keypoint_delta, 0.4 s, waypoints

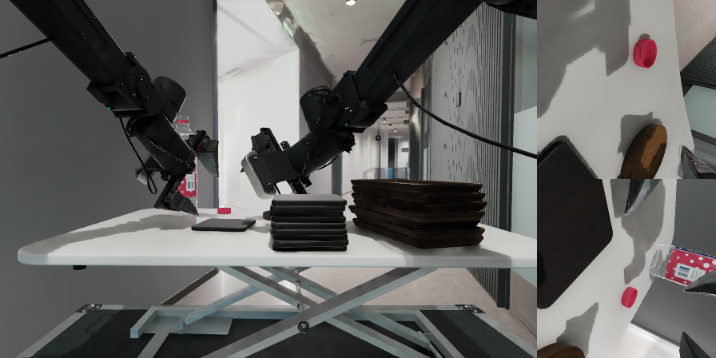R -20 45 630, -70 51 50, -46 -86 24, 88. L -123 49 652, 35 64 68, 32 -76 56, 88. Camera 107, 0 4 100, 100 0 0

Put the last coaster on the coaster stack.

R494505494504507488500512496 L501504497501508498496508485
